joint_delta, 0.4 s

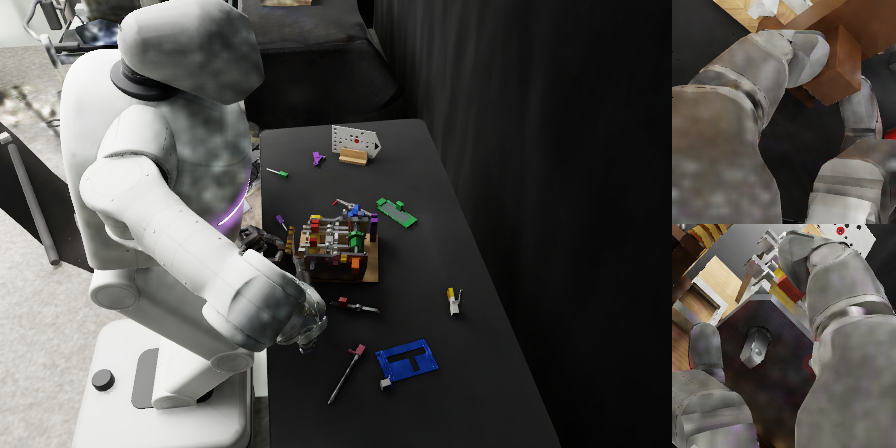R joints 109 -48 -70 107 14 10 2, 249 -81 116, -27 96 0, -4 -1 100, 47, tips -51 -67 200, -48 -125 200, -24 -78 97, -5 -82 91, 16 -87 80. L joints 26 -37 -9 89 102 32 -29, 214 45 44, 98 -20 2, -20 -98 2, 14, tips -42 83 193, -42 105 193, -25 77 99, -5 79 94, 14 83 85. Camera 259 -829 1058, 8 68 -73, 99 -12 0

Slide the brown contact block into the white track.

R500500500500500500500503i500501500 L492501519498495486504486t500500500
